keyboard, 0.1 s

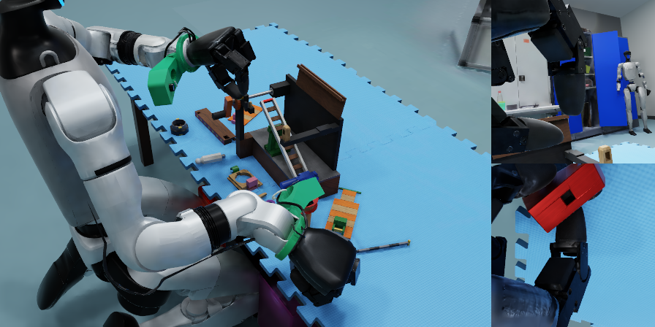R 119 620 487, -2 99 11, 98 4 -17, 20, tips 7 72 125, 4 102 118, -42 46 51. L -5 425 744, 61 71 -35, -45 68 58, 14, tips -4 -78 126, -4 -98 121, -46 -48 60. Camera 655, 0 62 79, 100 0 0

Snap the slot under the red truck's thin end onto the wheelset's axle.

R> s1 x20 L> z6
